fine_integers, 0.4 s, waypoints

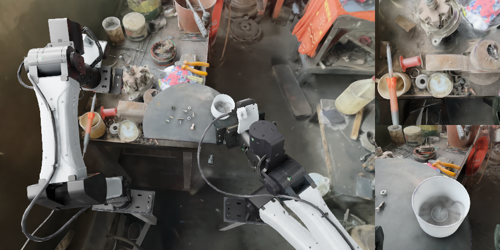R 224 -106 266, 85 37 -36, 41 -91 1, 98. L 275 270 321, 50 0 -86, -1 -100 -1, 98. Camera -121 -1 853, 46 3 -89, 8 -100 1
22359,-10626,26580,-23662,-5145,-16264,9820,27536,27022,32099,-30302,224,-8169,9820

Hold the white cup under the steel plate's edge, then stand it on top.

22376,-10829,26583,-23608,-4765,-16386,9820,27536,27023,32100,-30301,225,-8170,9820
